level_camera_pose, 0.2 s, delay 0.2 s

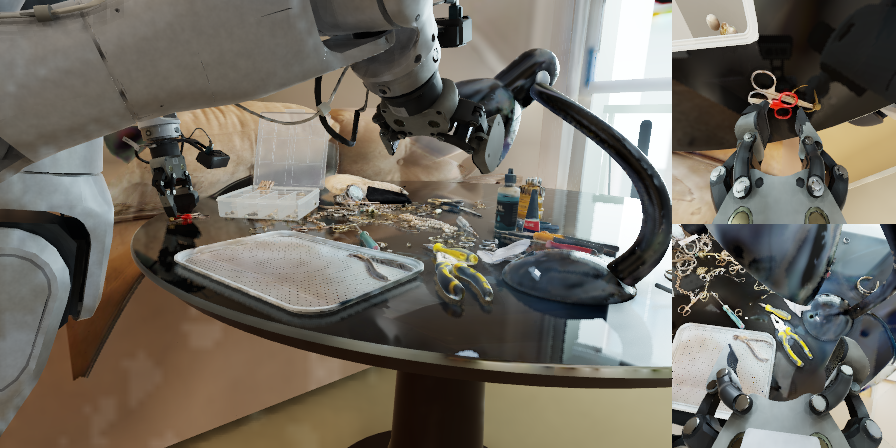R 129 37 551, 45 59 67, 82 2 -57, 121. L -328 182 951, 18 98 -5, -27 0 -96, 33. Camera 198, 0 21 98, 100 -1 0
R532509388545559567582502443121 L418546488518598495473500404033

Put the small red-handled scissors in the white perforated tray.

L418547488518598495473500404030
